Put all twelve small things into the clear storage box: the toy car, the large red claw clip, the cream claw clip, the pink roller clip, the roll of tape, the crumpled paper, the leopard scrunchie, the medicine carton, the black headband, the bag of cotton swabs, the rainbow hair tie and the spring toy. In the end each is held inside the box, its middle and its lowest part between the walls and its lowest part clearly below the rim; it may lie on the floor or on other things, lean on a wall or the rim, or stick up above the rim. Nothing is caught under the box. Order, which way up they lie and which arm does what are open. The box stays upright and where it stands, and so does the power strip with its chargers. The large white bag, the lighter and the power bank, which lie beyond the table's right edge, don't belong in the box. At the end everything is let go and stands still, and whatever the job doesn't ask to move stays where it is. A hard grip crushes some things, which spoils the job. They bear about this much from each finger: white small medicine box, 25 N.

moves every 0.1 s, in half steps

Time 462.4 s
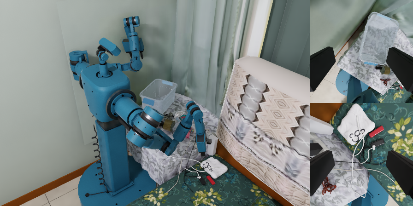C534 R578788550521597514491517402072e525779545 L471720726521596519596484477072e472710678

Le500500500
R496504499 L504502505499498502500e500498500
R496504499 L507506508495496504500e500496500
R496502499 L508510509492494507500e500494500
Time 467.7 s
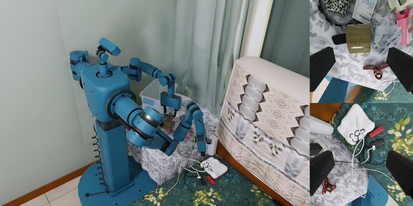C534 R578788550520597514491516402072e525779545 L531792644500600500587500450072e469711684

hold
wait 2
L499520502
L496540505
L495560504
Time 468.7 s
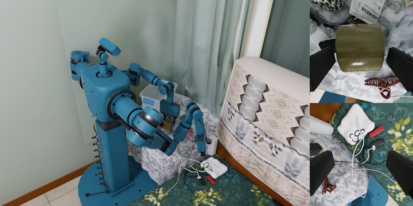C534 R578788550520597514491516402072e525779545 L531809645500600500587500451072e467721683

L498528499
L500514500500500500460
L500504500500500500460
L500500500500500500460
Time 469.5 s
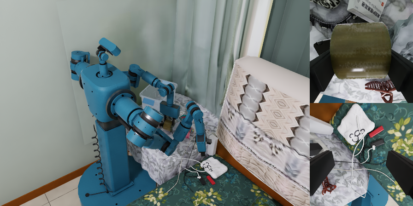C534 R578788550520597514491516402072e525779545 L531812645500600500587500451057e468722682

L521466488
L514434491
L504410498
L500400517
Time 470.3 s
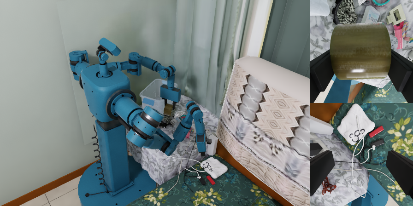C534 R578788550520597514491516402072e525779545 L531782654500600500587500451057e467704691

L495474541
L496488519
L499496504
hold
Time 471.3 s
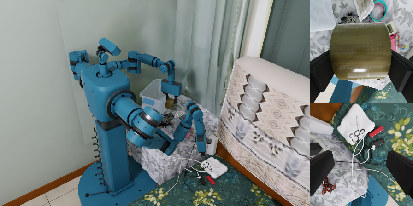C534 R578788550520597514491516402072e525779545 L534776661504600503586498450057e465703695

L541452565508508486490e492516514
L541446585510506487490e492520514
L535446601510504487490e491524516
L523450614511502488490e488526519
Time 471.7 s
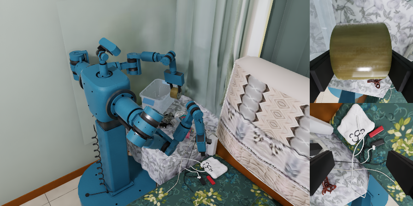C534 R578788550520597514491516402072e525779545 L543763683516598511583493444057e463707698

L507456628512498494490e490528517
L489468636511494498490e489530514
L470482635509492504490e488532516
L452496631508492509490e488532513
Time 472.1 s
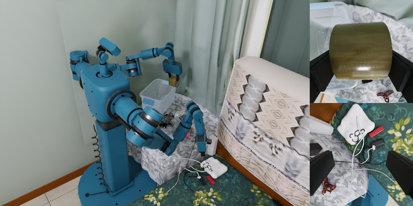C534 R578788550520597514491516402072e525779545 L539756713514597521584499446057e461714702

L441508620506492512490e488532513
L431518606502490517490e489530512
L427524588500490517490e491526508
L432526569498492516490e490526507
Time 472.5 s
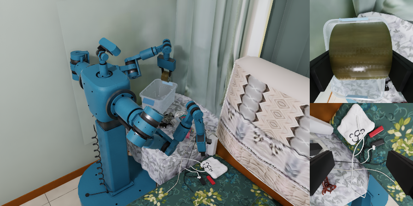C534 R578788550520597514491516402072e525779545 L526759733503597524587509451057e459719704

L441526553496494515490e492520507
L454520535497496510490e494514505
L474512518498498506490e496510502
L491504506e500502500
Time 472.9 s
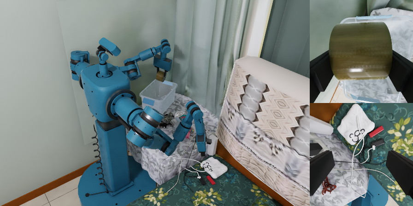C534 R578788550520597514491516402072e525779545 L516763741494597522587516454057e457723705

hold
hold
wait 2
L500524500
L500546500
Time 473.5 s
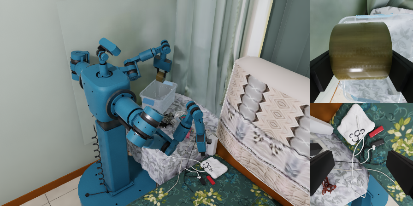C534 R578788550520597514491516402072e525779545 L516766741494597522587516454056e457725705

L498574499
L499594502
L497604500
L496604499
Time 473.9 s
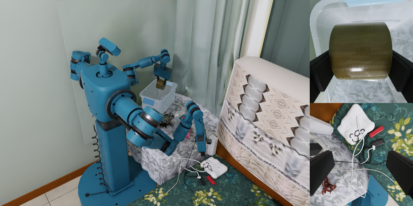C534 R578788550520597514491516402072e525779545 L516786741494597522587515453056e454735703

L496602499
L497600498
L497578498502498501490
L497556498
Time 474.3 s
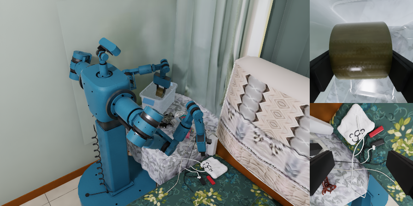C534 R578788550520597514491516402072e525779545 L516803742494597522588516454056e451743700

L498540499e496506499
L498534499e496502502
L498518503500500503517
L499504502499500502517
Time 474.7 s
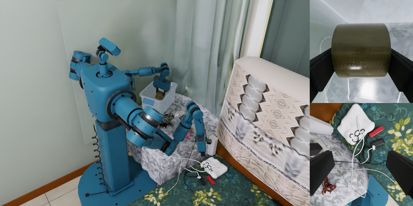C534 R578788550520597514491516402072e525779545 L515810741492597522588517455066e451744700

L500500500500500500513
hold
hold
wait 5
L502474494
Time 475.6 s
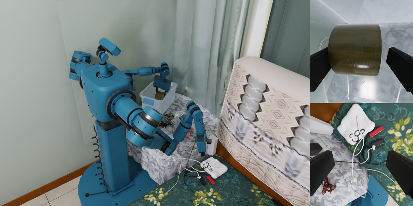C534 R578788550520597514491516402072e525779545 L515809741492597522587517455072e451743700

L503450490
L508418486500504500500
L508394483500508500500
L517400458498532506495
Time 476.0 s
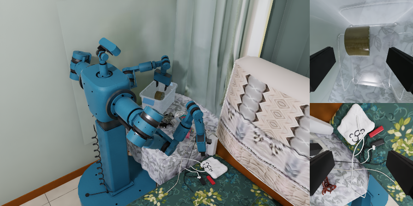C534 R578788550520597514491516402072e525779545 L517791737492597522584518448071e453738701

L524418433496556512495
L527444423495562514493
L526464422496562515495
L525480419496564515493
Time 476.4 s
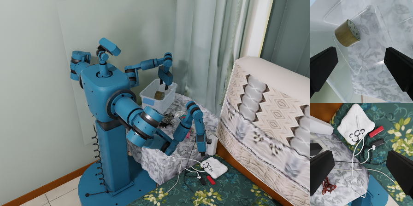C534 R578788550520597514491516402072e525779545 L522781721492597522549523416064e458733696

L525486419496564515494e518480479
L525492419496564515492e518478479
L524494423498564513494
L524500421496564515493
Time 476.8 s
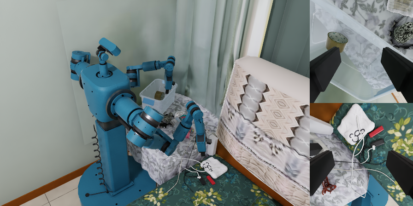C534 R578788550520597514491516402072e525779545 L526779706492597523506523403056e462730691

L524504421496564515494
L523508425496562515493
L521512428496562515494e518476466
L518518432496564515493e515478469
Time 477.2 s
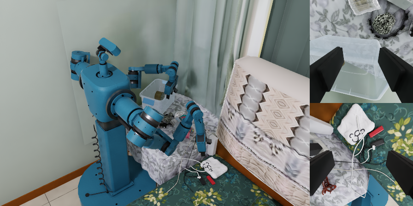C534 R578788550520597514491516402072e525779545 L531781689492597523457517411048e466726683

L518522442498564516495
L517536443498562516494
L515544449496562515495
L509558464496558515500
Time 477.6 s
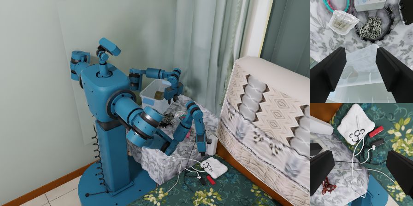C534 R578788550520597514491516402072e525779545 L535788677493597525418508443041e469725674

L505568476498554513500
L500560490498538509500
L498548499500524507500
L499526502499512504500e501500498
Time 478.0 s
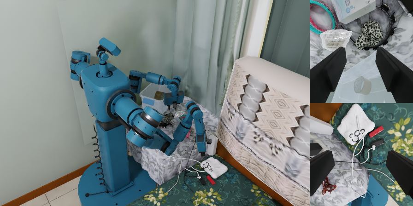C534 R578788550520597514491516402072e525779545 L536800674493597525404501471041e469728671

L498506503
hold
hold
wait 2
L501524506
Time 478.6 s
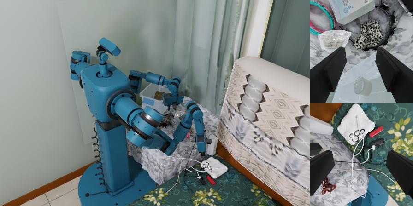C534 R578788550520597514491516402072e525779545 L536802674493597525404500472041e468728671

L500546513
L495560514
L494566515
L493552512
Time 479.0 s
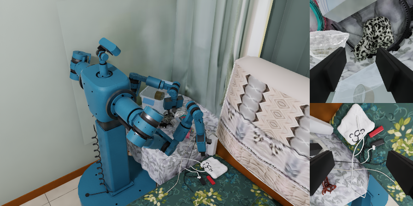C534 R578788550520597514491516402072e525779545 L536814678493597525404500472041e467732669

L496534509
L498516503500500500460e504494495
L498504503502500501460
L500500503502500501473e504494495
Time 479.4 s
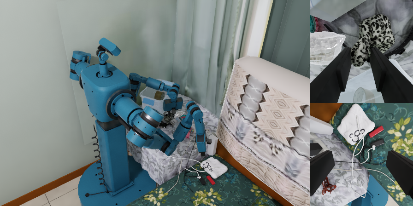C534 R578788550520597514491516402072e525779545 L535817678492596525404500472025e467733668

L500500500500498500476
L500500500500498500476
L500500500500500500476
L500480500
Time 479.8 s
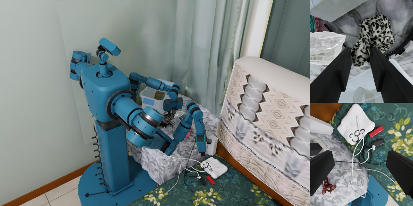C534 R578788550520597514491516402072e525779545 L535816678492596525404500472023e468731669

L500462500
L502436501500500500480
L502416501500500500492
L502404497498492499500
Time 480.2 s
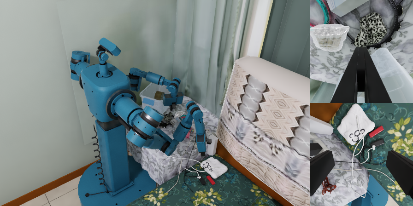C534 R578788550520597514491516402072e525779545 L535802677491596525404499471000e468725675

L503400492498486499500
L500500500500500500500
L500500500500500500500
L494480495
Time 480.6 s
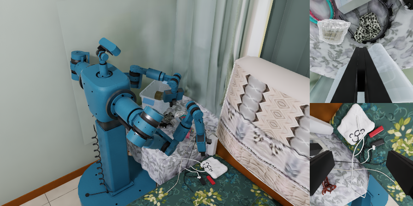C534 R578788550520597514491516402072e525779545 L534796677490596524406499467000e469721676

L504484501
hold
hold
L500514497498502499514
L500530497497504498512
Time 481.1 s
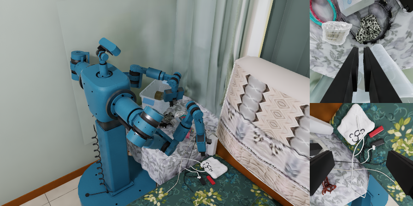C534 R578788550520597514491516402072e525779545 L535796677492597523405500467010e469721677

L500544497496504499523
L500552497494504498517
L500544497496504499516
L498532499497502500509
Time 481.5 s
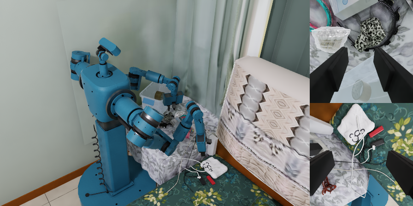C534 R578788550520597514491516402072e525779545 L535804677493598521405500470035e468726677

L500516500e500498507
L498504499e500492510
L501496506
hold
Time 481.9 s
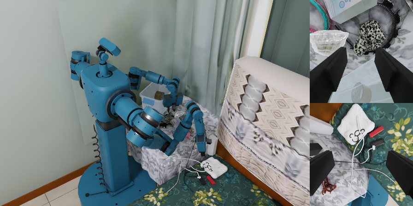C534 R578788550520597514491516402072e525779545 L535807676493598520405499470038e468726677

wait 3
L499518504
L498534509
L497546510
L496552512
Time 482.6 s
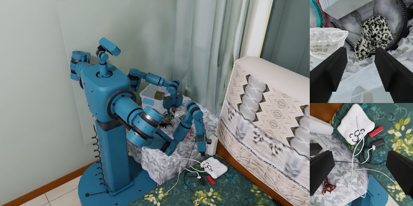C534 R578788550520597514491516402072e525779545 L535812678493598520405500470038e467728676

L495542506e496516499
L496528505e496508502
L499512504500500500462e496506505
L499502502498500499462e497504508
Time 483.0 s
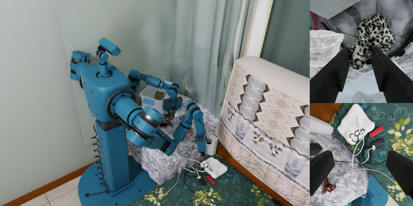C534 R578788550520597514491516402072e525779545 L535818679493598520404499471028e467730674

L500500500500500500473
L500502500500500500473
L500502500500500500473e498500506
L499480502
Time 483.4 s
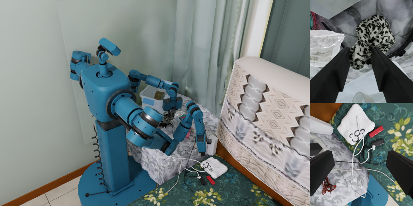C534 R578788550520597514491516402072e525779545 L535818679493598520404499471026e467730676

L500460500
L502436501501500498476
L502416501501500498481
L503404500498486499482
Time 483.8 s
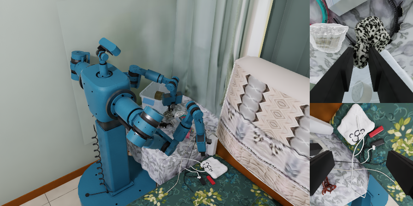C534 R578788550520597514491516402072e525779545 L534804679493598520405500468019e468723681

L503400492498472499482
L504418485500458500490
L505436479500446500490
L505452476500448500490
